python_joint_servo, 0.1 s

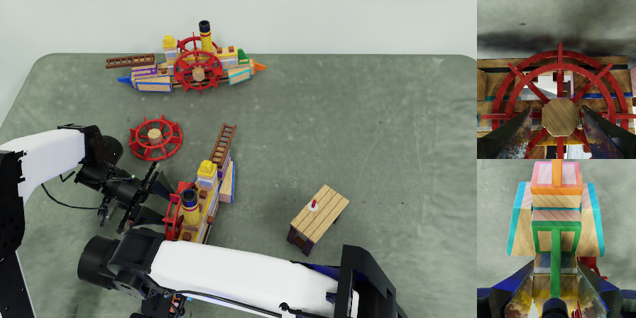R joints 74 126 110 -72 27 -93, 206 94 89, 41 -11 -91, 23 97 -1, 31. L joints -6 118 77 -67 58 -74, 306 122 74, -26 -83 -49, 97 -24 -10, 44. Camera -7 -8 715, 57 0 -82, 1 -100 0
right.servo_j([1.293, 2.197, 1.917, -1.252, 0.463, -1.631])
right.gripper.move(0.031)
left.servo_j([-0.099, 2.059, 1.347, -1.173, 1.018, -1.288])
left.gripper.move(0.044)

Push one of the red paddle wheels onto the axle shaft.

right.servo_j([1.292, 2.197, 1.917, -1.252, 0.462, -1.631])
right.gripper.move(0.000)
left.servo_j([-0.096, 2.060, 1.356, -1.172, 1.022, -1.279])
left.gripper.move(0.045)
